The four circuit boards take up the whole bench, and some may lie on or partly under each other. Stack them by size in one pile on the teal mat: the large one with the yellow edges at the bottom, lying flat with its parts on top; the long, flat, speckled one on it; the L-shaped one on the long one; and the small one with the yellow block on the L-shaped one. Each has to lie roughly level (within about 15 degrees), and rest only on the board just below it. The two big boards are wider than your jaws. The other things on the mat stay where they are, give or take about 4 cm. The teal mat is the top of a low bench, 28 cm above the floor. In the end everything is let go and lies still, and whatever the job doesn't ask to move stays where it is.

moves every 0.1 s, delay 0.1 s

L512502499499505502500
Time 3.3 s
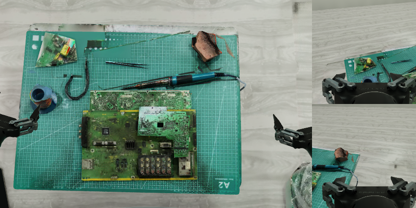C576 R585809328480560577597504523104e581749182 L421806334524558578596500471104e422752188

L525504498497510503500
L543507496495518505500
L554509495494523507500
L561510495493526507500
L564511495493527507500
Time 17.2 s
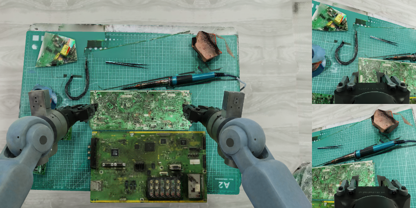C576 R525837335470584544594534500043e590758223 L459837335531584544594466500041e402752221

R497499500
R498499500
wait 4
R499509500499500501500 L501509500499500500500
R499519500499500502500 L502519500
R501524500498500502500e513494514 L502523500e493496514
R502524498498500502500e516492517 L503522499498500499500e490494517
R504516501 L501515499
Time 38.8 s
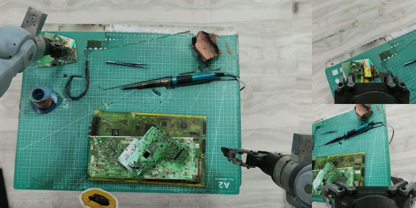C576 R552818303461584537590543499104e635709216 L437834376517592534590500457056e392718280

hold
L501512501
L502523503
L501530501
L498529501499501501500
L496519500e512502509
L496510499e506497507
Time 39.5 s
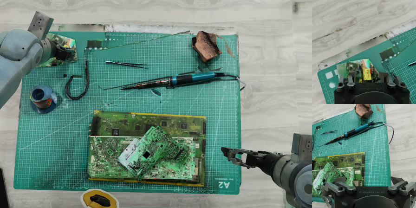C576 R552818303461584537590543499104e635709216 L439845378517592534589500455056e398722283

L496503501500500501460
L499501501500500500460
L500500500500499500460
L500500500500499500475
L501500499500500500482
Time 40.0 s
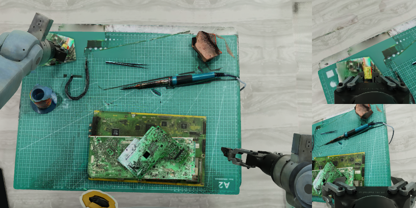C576 R552818303461584537590543499104e635709216 L438846378516593534590501455019e400721285

L501500499500500499483
L501500499499500499483
L500485499
L499470499
L500462503
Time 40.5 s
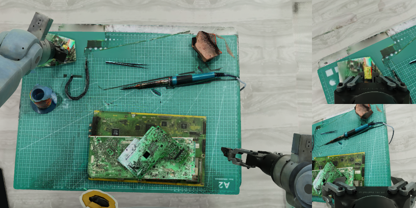C576 R552818303461584537590543499104e635709216 L438843377517593533590500456018e398720285

L502462504
L503478502
L502491503e497491503
Le500494503
L498498503
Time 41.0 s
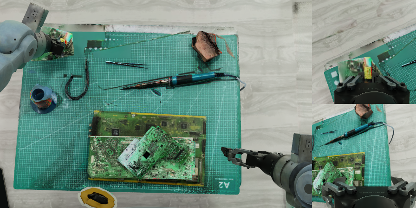C576 R552818303461584537590543499104e635709216 L439832377517593533590499456018e392714283

L500498503
L500498502
L499499501
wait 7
L508495492501501500490
L515490483501502500490
L530488468500504499490
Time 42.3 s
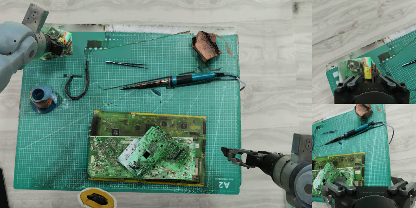C576 R552818303461584537590543499104e635709216 L439831376516592534589501455018e391712282

L539488457500506499490e486489491
L546490449500507498490e488490492
L546492448500507499490
L546494448500507498490
L547497446500507498490
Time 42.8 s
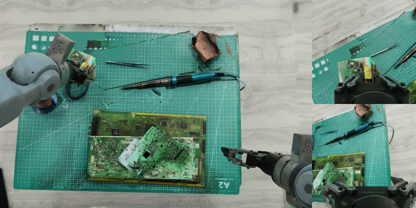C576 R552818303461584537590543499104e635709216 L458825355520592534585501447018e385709278

L545499446500506498490
L547499445499507498490e504505502
L546501446499507499490e508506506
L547501447500507499490
L546504446500507498490
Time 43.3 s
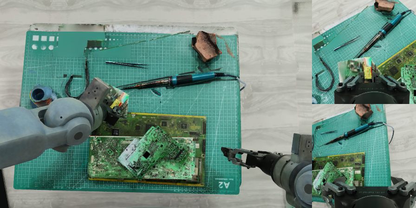C576 R552818303461584537590543499104e635709216 L479824330525591533579501439018e386713277

L545506445500507498490
L541508450500506499490
L539509452499506499490
L528511466499504499490
L518512478500503499490
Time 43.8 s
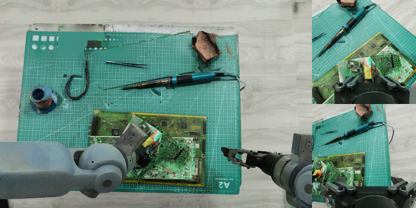C576 R552818303461584537590543499104e635709216 L499828307530590531572500431018e394723278

L507511491e509502506
L502509496e506498508
L500505501
L501503500
L502502499499500500539
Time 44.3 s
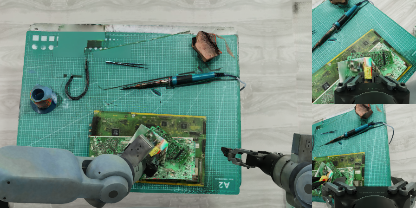C576 R552818303461584537590543499104e635709216 L502832303531590531571500430018e397725280

L502501499499500500539
L501501499500500500532
L501500499500500500512
hold
hold
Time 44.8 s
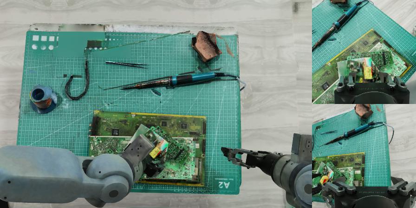C576 R552818303461584537590543499104e635709216 L502832303531590531571500430055e397725280

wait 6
L498491498
L495481497
L485469497
L476462496
L469466495
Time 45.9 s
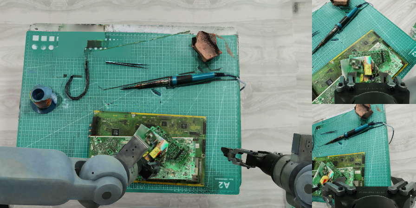C576 R552818303461584537590543499104e635709216 L498823301530590530571499430055e392721278

L466472496
L470483497
L478490498
L489496499
L495499500e498492502
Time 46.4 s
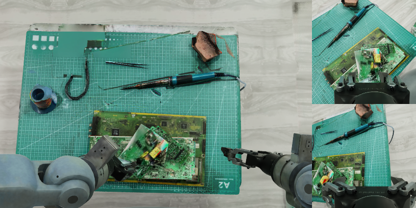C576 R552818303461584537590543499104e635709216 L485813299531590530572499430055e379709270

L499499500e500495503
hold
hold
hold
hold
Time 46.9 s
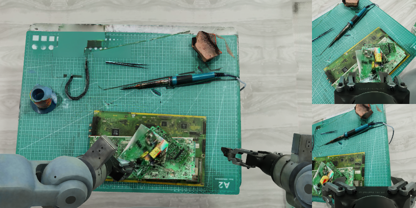C576 R552818303461584537590543499104e635709216 L484813299531590531571499430055e379707271

hold
hold
hold
hold
hold
